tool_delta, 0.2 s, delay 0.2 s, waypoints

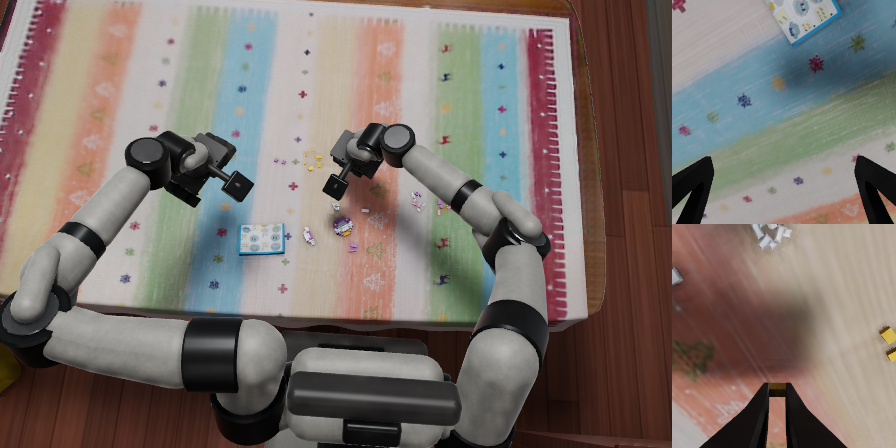R 45 1176 490, -3 100 4, -85 -5 53, 10. L -246 1037 406, 0 100 0, -53 0 -85, 89. Camera 1221, 0 96 29, 100 0 0

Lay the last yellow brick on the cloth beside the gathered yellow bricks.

R505537502499499514495 L500500501500500500501
